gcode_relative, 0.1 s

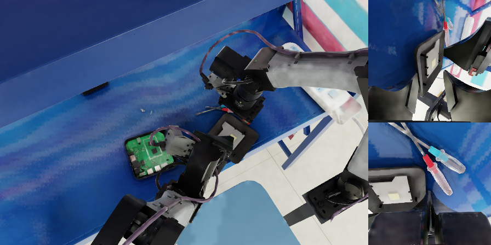R 275 -180 14, 12 5 -99, 41 -91 0, 0. L 236 -91 30, 57 -64 -51, 19 -50 85, 43. Camera 14 144 841, 37 -20 -91, -47 -88 0

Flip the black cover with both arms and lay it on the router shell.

T2 G91 G1 X1.7 Y-2.2 Z0.0 A0.0 B0.0 C0.0 S44.4
